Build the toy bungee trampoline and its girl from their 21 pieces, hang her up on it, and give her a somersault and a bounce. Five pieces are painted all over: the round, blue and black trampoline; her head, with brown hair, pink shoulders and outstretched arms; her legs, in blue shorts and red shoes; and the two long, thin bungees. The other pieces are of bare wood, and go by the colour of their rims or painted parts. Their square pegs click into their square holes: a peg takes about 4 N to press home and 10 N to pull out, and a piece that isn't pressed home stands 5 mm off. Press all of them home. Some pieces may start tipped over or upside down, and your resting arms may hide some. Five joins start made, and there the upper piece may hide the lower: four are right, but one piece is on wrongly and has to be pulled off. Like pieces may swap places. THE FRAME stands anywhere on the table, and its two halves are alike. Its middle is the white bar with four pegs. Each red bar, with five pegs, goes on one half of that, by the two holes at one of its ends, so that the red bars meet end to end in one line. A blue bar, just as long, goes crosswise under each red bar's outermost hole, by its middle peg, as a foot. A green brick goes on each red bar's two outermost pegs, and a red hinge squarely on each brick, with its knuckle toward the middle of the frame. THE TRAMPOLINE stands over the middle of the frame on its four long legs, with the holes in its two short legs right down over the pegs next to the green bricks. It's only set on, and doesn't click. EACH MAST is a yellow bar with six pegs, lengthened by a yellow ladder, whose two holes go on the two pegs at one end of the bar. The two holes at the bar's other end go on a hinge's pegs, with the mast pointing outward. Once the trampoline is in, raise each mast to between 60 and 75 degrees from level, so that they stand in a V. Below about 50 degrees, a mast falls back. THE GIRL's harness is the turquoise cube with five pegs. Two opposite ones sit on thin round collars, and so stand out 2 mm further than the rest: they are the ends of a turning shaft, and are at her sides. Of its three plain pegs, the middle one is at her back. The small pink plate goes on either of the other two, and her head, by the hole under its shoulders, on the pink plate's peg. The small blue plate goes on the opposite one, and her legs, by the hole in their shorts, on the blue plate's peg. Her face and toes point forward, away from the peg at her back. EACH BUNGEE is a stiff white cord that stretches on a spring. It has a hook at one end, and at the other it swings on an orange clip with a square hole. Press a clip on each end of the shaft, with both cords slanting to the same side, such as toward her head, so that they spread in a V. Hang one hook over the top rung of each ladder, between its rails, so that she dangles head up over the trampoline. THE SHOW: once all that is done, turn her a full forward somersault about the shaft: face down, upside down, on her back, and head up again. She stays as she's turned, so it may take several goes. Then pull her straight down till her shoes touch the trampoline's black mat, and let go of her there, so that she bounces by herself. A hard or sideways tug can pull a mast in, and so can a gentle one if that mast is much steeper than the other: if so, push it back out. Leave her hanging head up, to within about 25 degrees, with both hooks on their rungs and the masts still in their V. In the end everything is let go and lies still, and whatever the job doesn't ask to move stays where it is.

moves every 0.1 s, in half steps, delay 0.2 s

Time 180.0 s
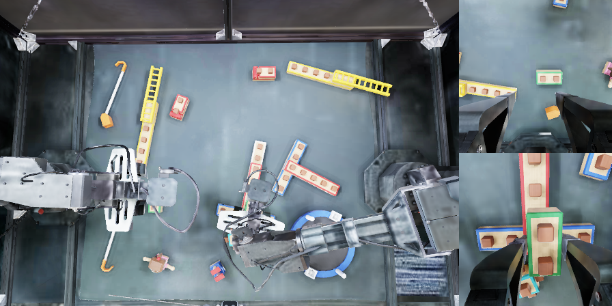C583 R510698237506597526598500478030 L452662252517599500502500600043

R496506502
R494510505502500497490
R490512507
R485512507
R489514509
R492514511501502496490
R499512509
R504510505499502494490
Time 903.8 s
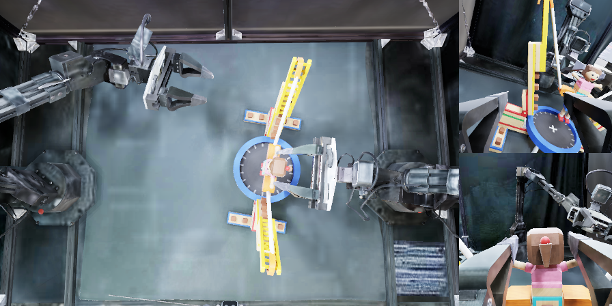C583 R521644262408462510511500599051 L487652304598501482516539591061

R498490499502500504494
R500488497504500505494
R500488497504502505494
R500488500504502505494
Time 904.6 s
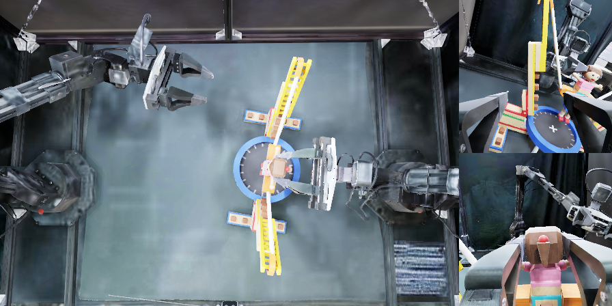C583 R520644262408462511512500599036 L487652304598501482516539591061

R500488497504502505507
R500488497504502505500
R500488500504502505500
R500488497504500505500
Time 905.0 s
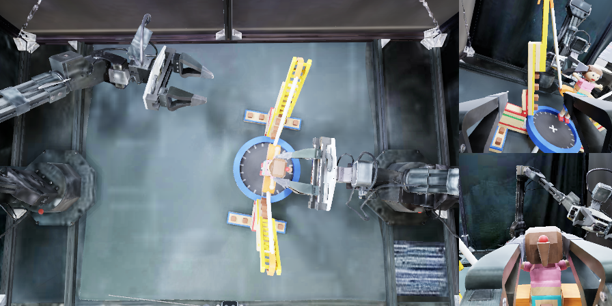C583 R520644262408462510511500599035 L487652304598501482516539591061

R500488497504500505500
R500488497504500505500
R500488497504500505500
R500488497504500505500
R500488497504502505500
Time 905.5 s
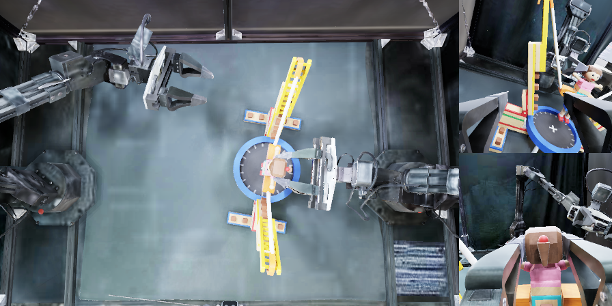C583 R520644262408462510511500599035 L487652304598501482516539591061

R500488500504502505500
R498488499504500505500
R500488497504500505500
R500488497504502505500
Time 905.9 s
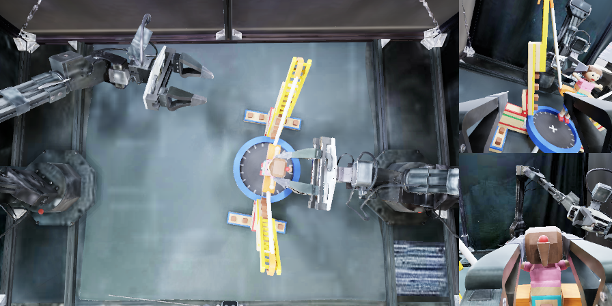C583 R520644262408462510511500599035 L487652304598501482516539591061

R500488500504502505500
R500488500504502505500
R500488497504500505500
R500488497504500505500
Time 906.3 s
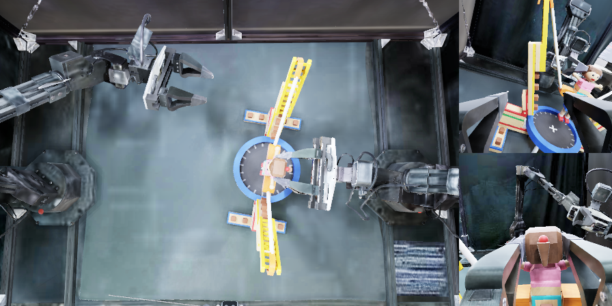C583 R520644262408462510511500599035 L487652304598501482516539591061

R498488499504500505500
R500488497504502505500
R500488500504502505500
R500488500504502505500
R500488497504500505500
R500488497
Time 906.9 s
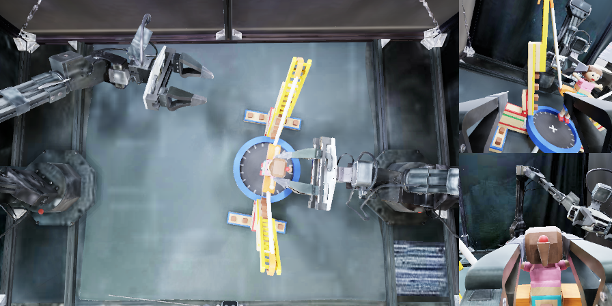C583 R520644262408462511511500599035 L487652304598501482516539591061

R500488497
R500488500504502505500
R500488500504502505500
R490488500501502491500
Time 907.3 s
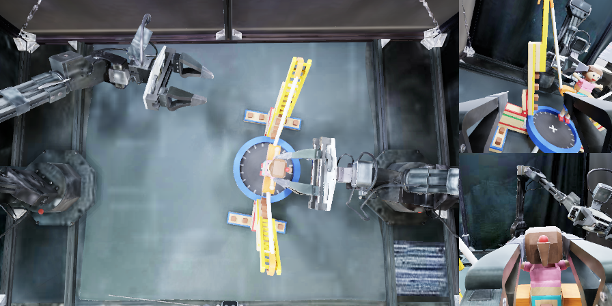C583 R520644261408462510511499599035 L487652304598501482516539591061

R482488501500502480500
R477488501498502472500
R476490500498500469500
R473492500497500466500
R471492499499500464500
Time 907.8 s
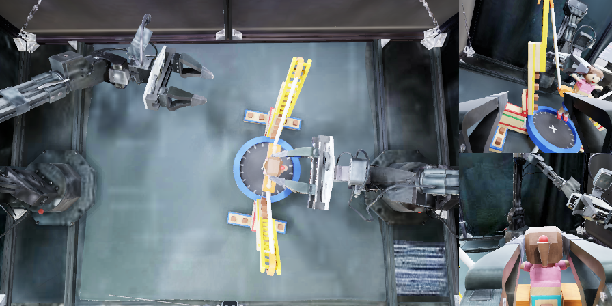C583 R518645262403477512512500599035 L487652304598501482516539591061

R471492499499500464500
R470492498500500463500
R470494498498498462500
R470494498497498463500
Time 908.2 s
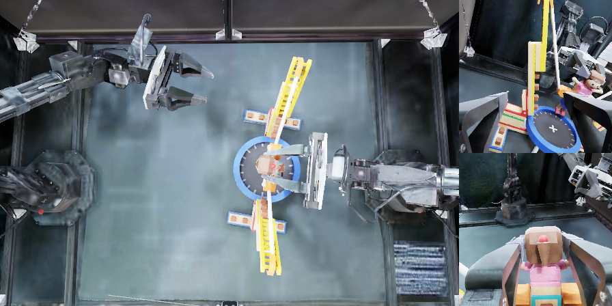C583 R514647263401499513513500599035 L487652304598501482516539591061

R471496499499498464500
R471494499499498464500
R471500499497500463500
R471502499497500463500
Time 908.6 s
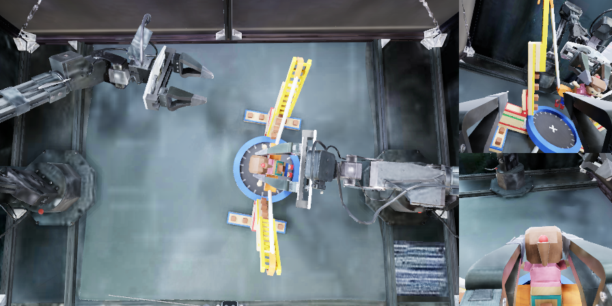C583 R510650264405529513513499599035 L487652304598501482516539591061

R472504504500502463500
R472506504503498462500
R474506498500496463500
R475506494497496463500
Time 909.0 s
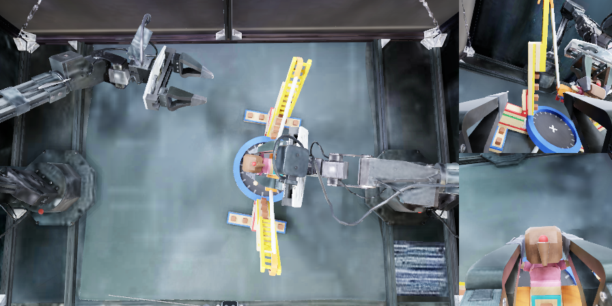C583 R506654265416553513514499599035 L487652304598501482516539591061

R476506495497498463500
R478508496497498463500
R479508495496496465500
R479508495496496465500
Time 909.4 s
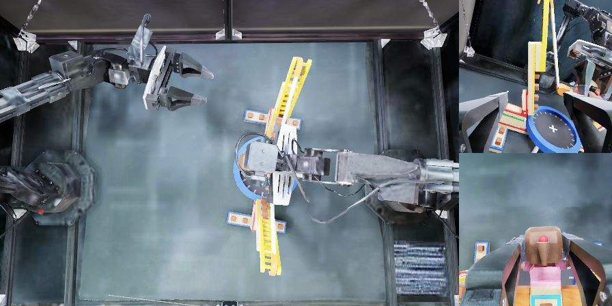C583 R504658266434574511515498599035 L487652304598501482516539591061

R482510494496496465500
R484510495497496463500
R486510495497494463500
R488510496496494465500
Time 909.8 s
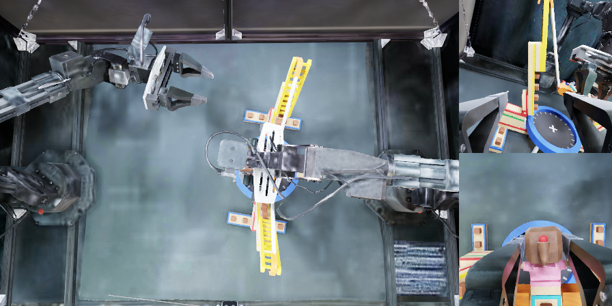C583 R503662266452588509515498599035 L487652304598501482516539591061

R489512495496494465500
R491512496496496465500
R492510494496496465500
R494508495494496464500
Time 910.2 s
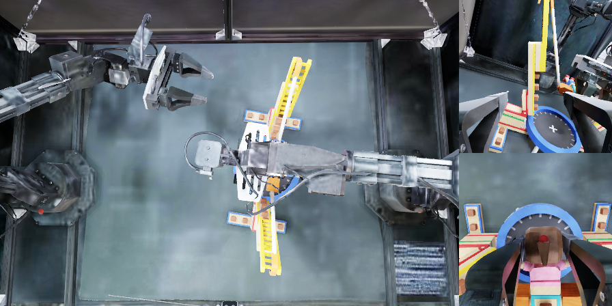C583 R504667265477597506515498599035 L487652304598501482516539591061

R496508495494496464500
R501510496493496465500
R502508494493494465500
R504510495493494465500
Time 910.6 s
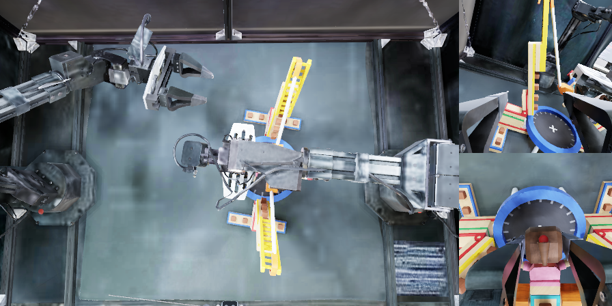C583 R505673265508600502515497599035 L487652304598501482516539591061

R505508496493494465500
R508506496493496465500
R501498496497496480500
R495490496498496496500
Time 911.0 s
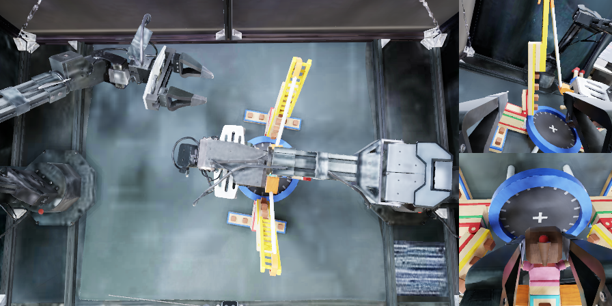C583 R508677265533594498515497599035 L487652304598501482516539591061

R490486497498496506500
R490486497498496506500
R490486497498496506522
R491488499498496506522
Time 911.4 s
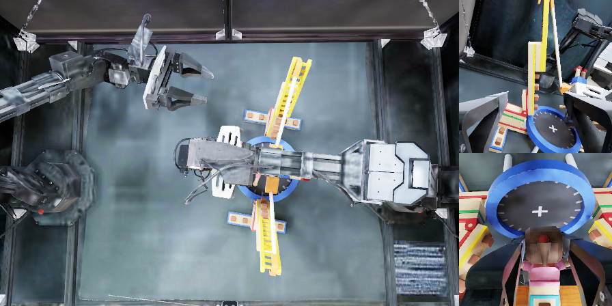C583 R509678265541591497515496599035 L487652304598501482516539591061

R491488499499496509513
R490488497499496509500
R491488499499496509500
R492486497498496506500
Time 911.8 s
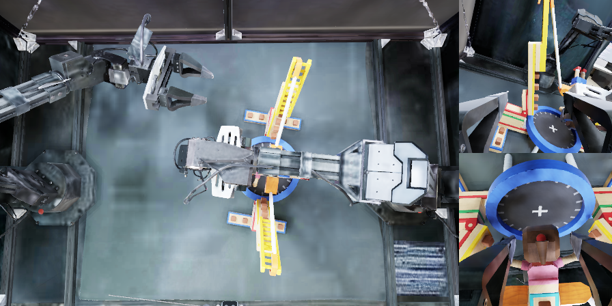C583 R508678265541591497515496599056 L487652304598501482516539591061

R492486497498496506500
R461468496504494522500
R428450494509494536500
R411444493511494545500
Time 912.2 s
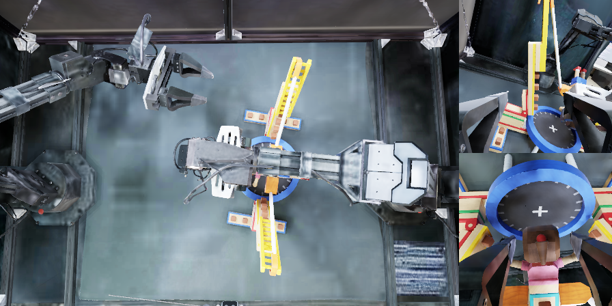C583 R508677265541591498515496599056 L487652304598501482516539591061

R413446486512494548500
R417446484511492550500
R421440487510494551500
R424428489510494554500
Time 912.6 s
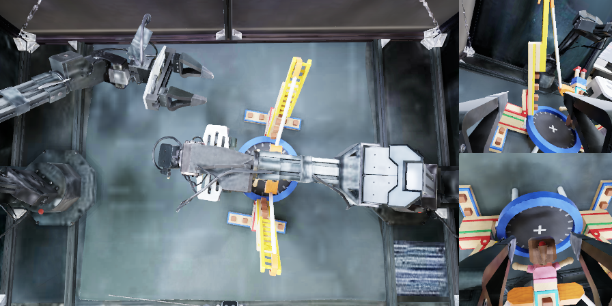C583 R496672265521598504515493599056 L487652304598501482516539591061

R427414489509494556500
R431402487509492556500
R435398485509492556500
R439392485508492557500
